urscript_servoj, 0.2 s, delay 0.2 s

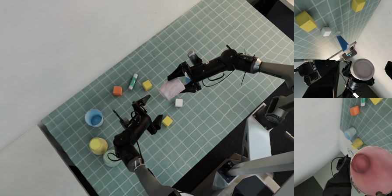R joints 20 89 -58 80 41 19, 338 -27 224, 35 82 -45, -64 -14 -75, 72. L joints -2 90 -56 -71 60 -33, 329 98 203, 26 -84 -47, 84 -5 54, 89. Camera 150 282 1161, 22 -19 -96, -65 -76 0
servoj([0.3405, 1.5462, -1.0129, 1.4017, 0.7193, 0.3388]) # right
rq_move(71) # right
servoj([-0.0422, 1.5656, -0.9812, -1.2474, 1.0518, -0.5742]) # left
rq_move(29) # left

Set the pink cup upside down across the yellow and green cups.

servoj([0.3308, 1.5354, -1.0062, 1.4241, 0.7212, 0.3534]) # right
rq_move(175) # right
servoj([-0.0593, 1.5914, -0.9983, -1.3503, 1.1014, -0.6041]) # left
rq_move(27) # left
